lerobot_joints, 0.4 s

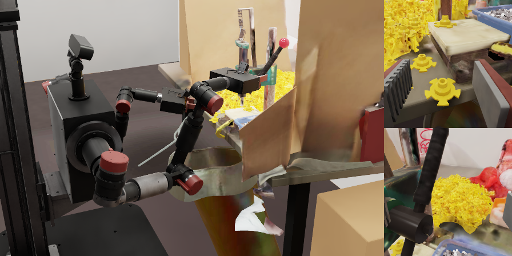R joints 166 -115 -79 -92 1 85 -17, 629 -104 249, 91 41 -11, 41 -91 -1, 70. L joints -106 -107 152 -135 39 88 -20, 529 117 65, 91 -36 -19, -36 -93 0, 42. Torso joints 170. Base. Camera -221 -1598 876, 34 83 -44, 92 -38 0
{"right_j1.pos": 165.5, "right_j2.pos": -114.7, "right_j3.pos": -79.0, "right_j4.pos": -92.3, "right_j5.pos": 1.1, "right_j6.pos": 85.3, "right_j7.pos": -16.7, "right_grip.pos": 100, "left_j1.pos": -106.0, "left_j2.pos": -107.4, "left_j3.pos": 152.3, "left_j4.pos": -135.0, "left_j5.pos": 39.3, "left_j6.pos": 88.2, "left_j7.pos": -19.6, "left_grip.pos": 60, "t1.pos": 170.3, "forward.pos": 0.0, "left.pos": 0.0, "turn_left.pos": 0.0}

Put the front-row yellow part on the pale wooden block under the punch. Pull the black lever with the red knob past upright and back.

{"right_j1.pos": 165.5, "right_j2.pos": -114.6, "right_j3.pos": -78.8, "right_j4.pos": -89.0, "right_j5.pos": 0.6, "right_j6.pos": 82.9, "right_j7.pos": -17.1, "right_grip.pos": 100, "left_j1.pos": -99.4, "left_j2.pos": -105.7, "left_j3.pos": 151.5, "left_j4.pos": -133.7, "left_j5.pos": 40.9, "left_j6.pos": 80.1, "left_j7.pos": -19.1, "left_grip.pos": 49, "t1.pos": 195.6, "forward.pos": 0.0, "left.pos": 0.0, "turn_left.pos": 0.0}
